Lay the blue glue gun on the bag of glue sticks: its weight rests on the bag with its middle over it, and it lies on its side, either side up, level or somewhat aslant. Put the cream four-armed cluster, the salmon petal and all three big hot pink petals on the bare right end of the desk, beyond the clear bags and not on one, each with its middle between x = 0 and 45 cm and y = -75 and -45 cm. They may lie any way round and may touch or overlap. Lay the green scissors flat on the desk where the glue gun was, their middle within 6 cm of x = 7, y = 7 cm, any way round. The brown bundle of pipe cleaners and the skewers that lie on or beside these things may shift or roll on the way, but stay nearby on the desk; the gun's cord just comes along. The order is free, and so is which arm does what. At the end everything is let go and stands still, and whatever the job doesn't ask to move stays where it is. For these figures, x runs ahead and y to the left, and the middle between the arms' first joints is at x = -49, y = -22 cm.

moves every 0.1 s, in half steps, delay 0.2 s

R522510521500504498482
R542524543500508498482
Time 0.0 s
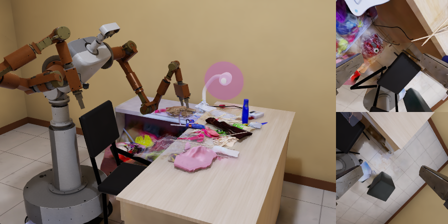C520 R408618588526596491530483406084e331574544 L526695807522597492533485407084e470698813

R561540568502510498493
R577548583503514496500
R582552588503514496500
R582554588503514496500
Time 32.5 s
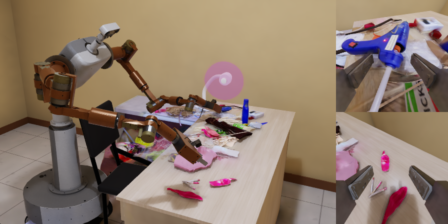C520 R532669568570568523526506403052e399600547 L577695787561551560570500429054e485685806

hold
L481486482
L465470464
L452460445
L448456434
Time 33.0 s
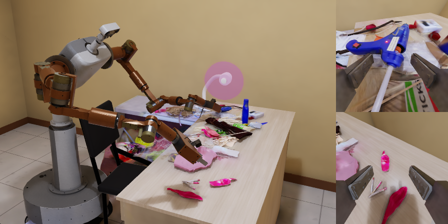C520 R532669568570568523526506403052e399600547 L574692784561551561570500429054e485685804

L462468437501520506508
L478480447501542513508
L486490450501550513500
L488494449501552513500
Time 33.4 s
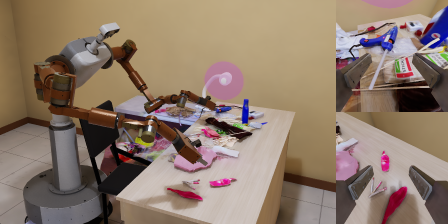C520 R532669568570568523526506403052e399600547 L566685772566553554562502422061e483684798

L489496447501552515500
L491496447501552515500
L491496447501552513500
L491496447500552512500
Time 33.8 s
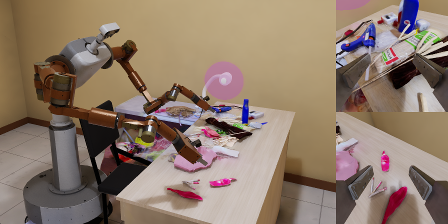C520 R532669568570568523526506403052e399600547 L564683759576561523523509403062e481687805

L491496445499554514500
L491494447501554515500
L491494447501552515500
L491494447501552513500
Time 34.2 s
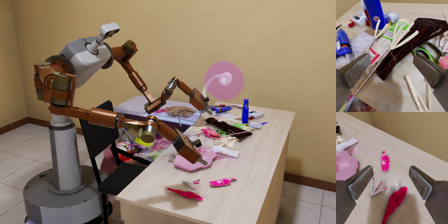C520 R532669568570568523526506403052e399600547 L561683747572569493481510402062e483687810

L491492447501552513500
L491492447501552515500
L491492447499552514500
L489492447499552514500
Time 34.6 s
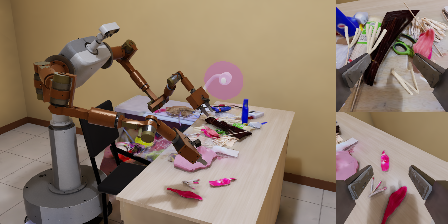C520 R532669568570568523526506403052e399600547 L559681735557576468444507418062e489684812

L491492447501550515500
L493490447501550513500
L492492460500538510500
L495494473500528508500
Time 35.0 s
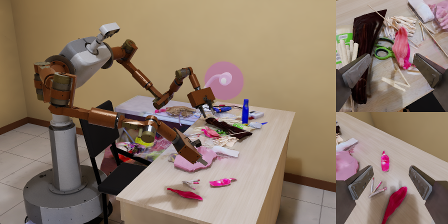C520 R532669568570568523526506403052e399600547 L556681724532581451416501446062e496678811

L497496485499514504500
L501498496
hold
hold
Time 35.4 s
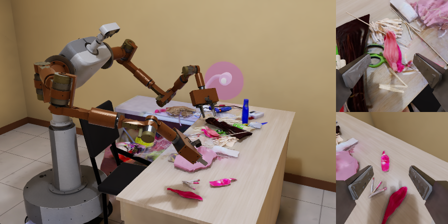C520 R532669568570568523526506403052e399600547 L556680720523582448410497456062e499674810

hold
L504520493
L507542485500502500500
L510558482502504502500
L510564480
L507550485
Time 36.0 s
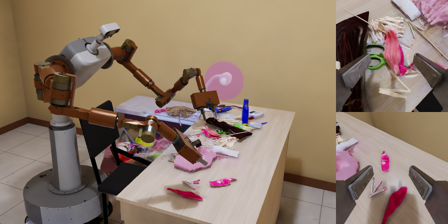C520 R532669568570568523526506403052e399600547 L558687719523582448410497457062e498676810

L504536489
L504530491
L504528493
L504528493
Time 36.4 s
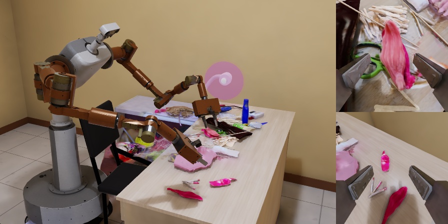C520 R532669568570568523526506403052e399600547 L559695716522582447410497457062e496677809

L503528495
L501516496500502500494
L500504500500502500494
L500500500500500500488
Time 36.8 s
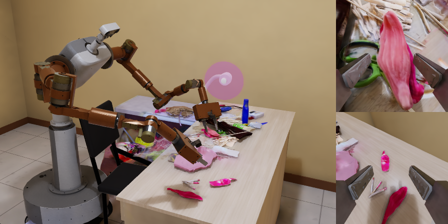C520 R532669568570568523526506403052e399600547 L560701715522582448410497457058e494678809

L500500500500500500488
L500500500500500500488
L500500500500500500488
L500500500500500500488
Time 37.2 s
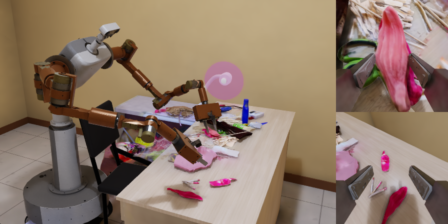C520 R532669568570568523526506403052e399600547 L560701715522582448410497457042e494679809

L500500500500500500488
L500500500500500500494
L500500500500500500494
L497470495498500500494
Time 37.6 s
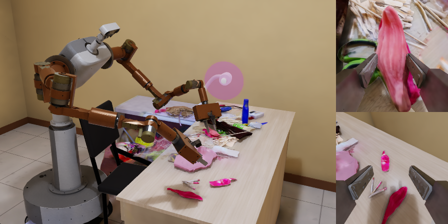C520 R532669568570568523526506403052e399600547 L560701715522582448410497457040e495678809

L495438493496502497504
L486416479493502494500
L478408467491502496500
L455436433491502496500
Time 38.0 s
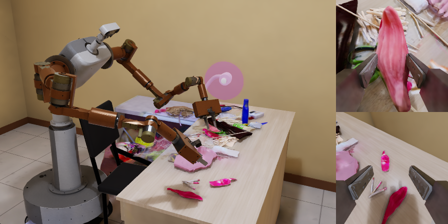C520 R532669568570568523526506403052e399600547 L559690713523581446409498458040e495677806

L434464407491502494500
L420488392491504494500
L420500392491502496500
L417506389491502496500
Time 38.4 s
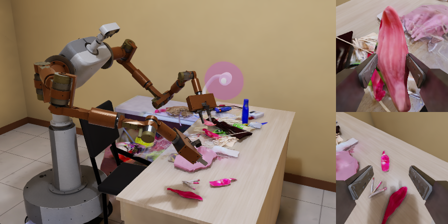C520 R532669568570568523526506403052e399600547 L547680696525576440408498460040e492675797

L417506389491504494500
L417506389491504496500
L419506389491502496500
L417504389491502496500
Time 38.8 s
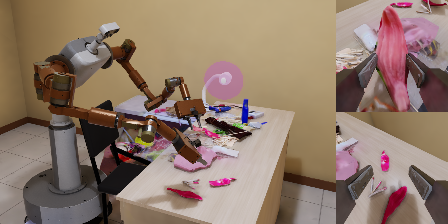C520 R532669568570568523526506403052e399600547 L530681672526570434408498461040e481676785

L417504389491504496500
L419504389491504494500e471476451
L417504389491502494500e477470452
L422506392491502494500
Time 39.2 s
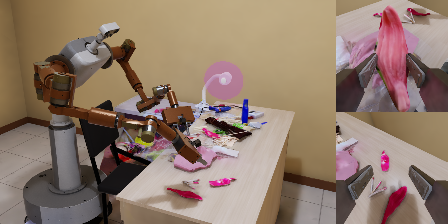C520 R532669568570568523526506403052e399600547 L515683652527566430407499463039e472675774

L420508392491502494500
L432524404495502497500
L443536419e483458456
L457550434e497456467
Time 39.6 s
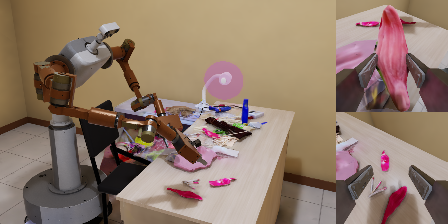C520 R532669568570568523526506403052e399600547 L499685629529560425407500463039e465669763

L475558446
L483550464
L490536478
L496532489
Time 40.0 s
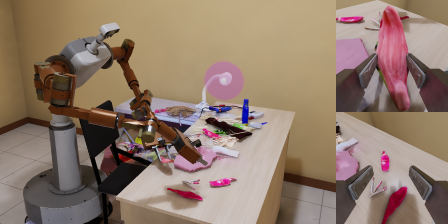C520 R532669568570568523526506403052e399600547 L492698616529560425407500463039e463660755

L499534496
L498520498498500500515
L500506500498500500515
L500500500500500500506
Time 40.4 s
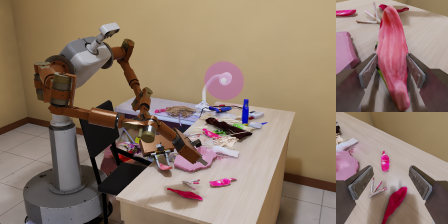C520 R532669568570568523526506403052e399600547 L491703614529559425407500463043e462657753

Le511490498
Le510492500
hold
hold
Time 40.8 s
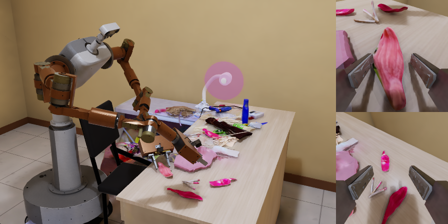C520 R532669568570568523526506403052e399600547 L490703614529559425407500464054e463656753

hold
hold
hold
hold
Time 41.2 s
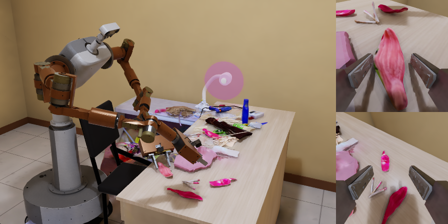C520 R532669568570568523526506403052e399600547 L490703614529559425407500464054e463656753

hold
L498474512
L497448524502496500500
L503428544504492501500
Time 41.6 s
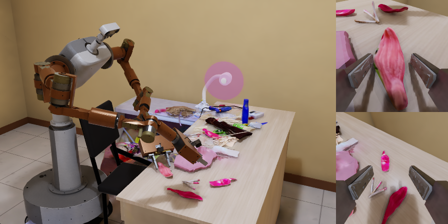C520 R532669568570568523526506403052e399600547 L490702614529559425407500464054e464656754

L507416557504492501500
L528434579504492503500e583494552
L547456598504490503500e588502567
L569480608506490501500
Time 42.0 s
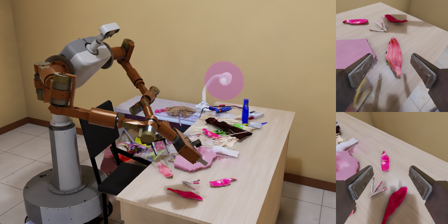C520 R532669568570568523526506403052e399600547 L491685626532561427409499459054e477657763

L571494609504492501500
L573502611504490503500
L571504611505490503500
L571502611505490503500
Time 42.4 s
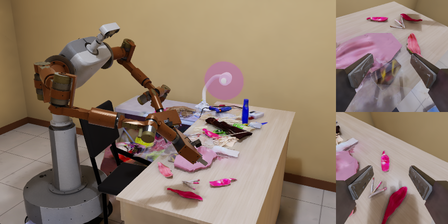C520 R532669568570568523526506403052e399600547 L503683646536563431412499453054e491659776

L571500611504492501500e531530586
L573502611504492501500e525532587
L571504611505490503500
L571502611505490503500
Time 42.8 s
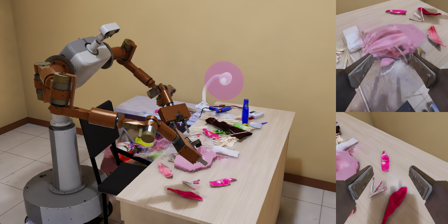C520 R532669568570568523526506403052e399600547 L520683672539566436415500447054e500664796

L569500610504490503500
L571502613504490503500
L571502613504492503500e511512586
L569500608506492501500e506512581
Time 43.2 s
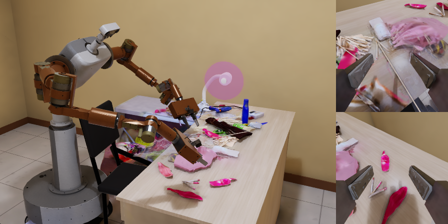C520 R532669568570568523526506403052e399600547 L534682695542569441419499441054e505667814

L566502606505490503500
L550502582504492503500
L538502563
L520500531
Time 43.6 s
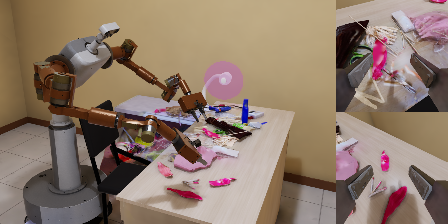C520 R532669568570568523526506403052e399600547 L549682717545572447424500436054e507667829

L504502509
hold
hold
hold
